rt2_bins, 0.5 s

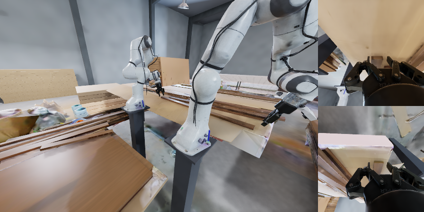R 410 -579 399, 3 37 -93, -100 1 -2, 66. L 422 440 365, -1 -43 -90, 100 -2 0, 66. Camera -492 -571 737, 61 71 -36, 76 -65 1

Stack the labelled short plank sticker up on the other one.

0 165 83 136 105 126 140 51 139 117 137 141 128 135 65
